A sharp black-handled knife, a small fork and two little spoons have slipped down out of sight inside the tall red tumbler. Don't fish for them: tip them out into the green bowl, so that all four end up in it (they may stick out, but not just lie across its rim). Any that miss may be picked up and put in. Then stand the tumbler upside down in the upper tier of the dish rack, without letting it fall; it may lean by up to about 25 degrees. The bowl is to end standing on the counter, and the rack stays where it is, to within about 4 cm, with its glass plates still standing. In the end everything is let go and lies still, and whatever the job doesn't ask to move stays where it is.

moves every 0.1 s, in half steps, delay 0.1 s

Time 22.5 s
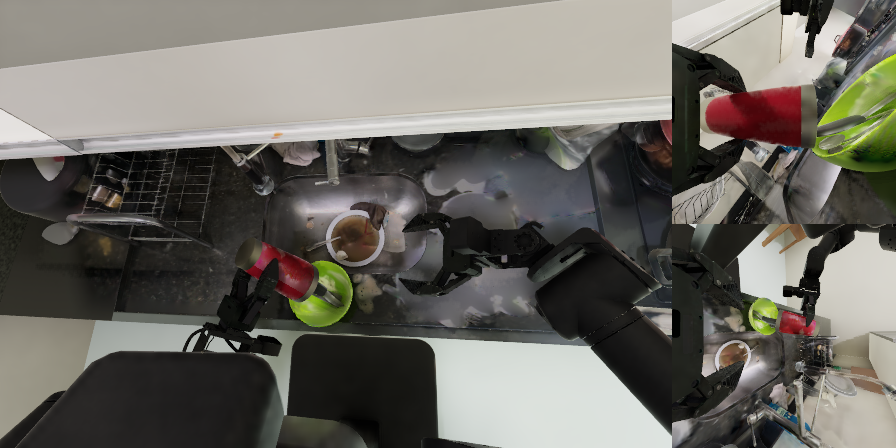C569 R495675288416553511512499599094e583614206 L432669295543495590428559538076e369639167

L476426511509500514490
L478436509506500510490
L480444507504500506490
L488470505
L494488502
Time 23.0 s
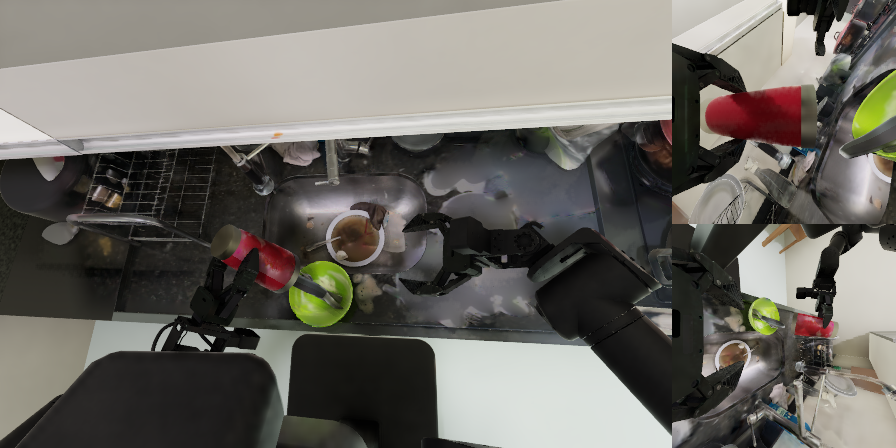C569 R495675288416553511512499599094e583614206 L427654298544494590424550541076e361633167

hold
hold
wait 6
L483490513502488504490
L467480525502478508490
L456470536504470510490
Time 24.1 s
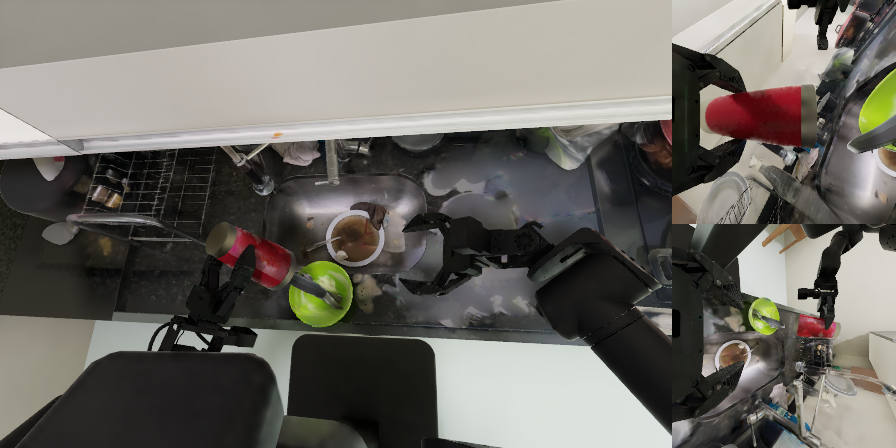C569 R495675288416553511512499599094e583614206 L424653299539495592420548536076e362633167

L450464540506466510490
L446464542504464510490
L448464542504464510490
L448462542505464512490
L448462540503464512490
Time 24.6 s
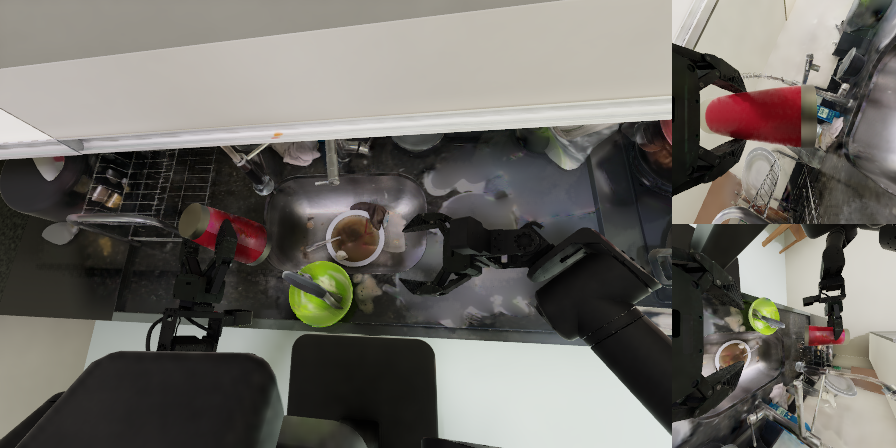C569 R495675288416553511512499599094e583614206 L410646309509495599408538510076e371639167

L448462540503464512490
L448462540502464510490e506544554
L448462540500464510490e491544568
L452458542501466514490
L450460542501466512490
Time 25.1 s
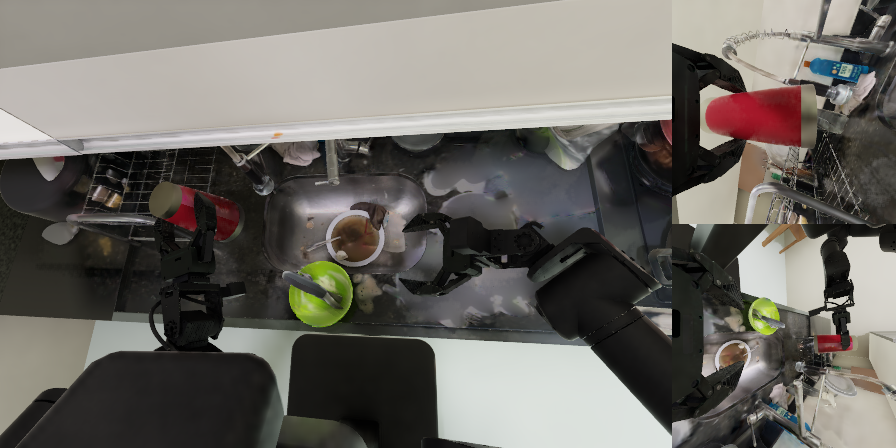C569 R495675288416553511512499599094e583614206 L395639319476495597406527478076e376649177

L446462542500464510490e502542590
L444464541498464510490e489536603
L450464544499466514490
L446468542497466512490
L444474543496466508490e501518606
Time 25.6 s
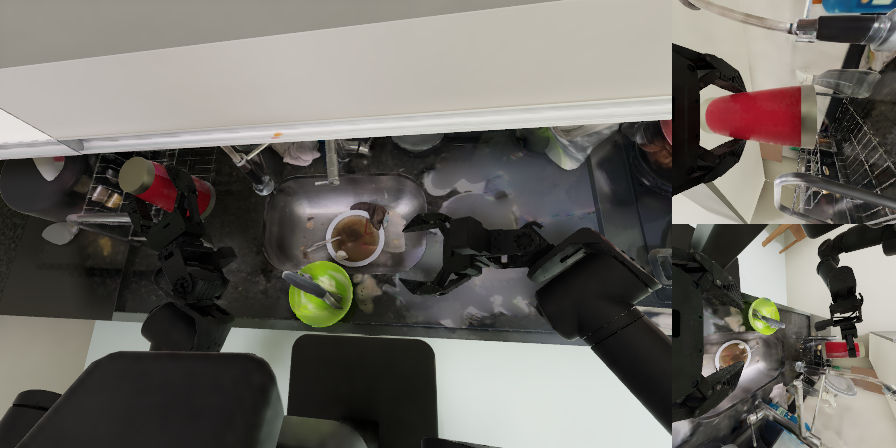C569 R495675288416553511512499599094e583614206 L380633328447494584416516448076e379659198

L438476541496464508490e487508609
L440476543497466512490
L440482543494468508490
L438490541494468506490e494490592
L436492539494468506490e478480591
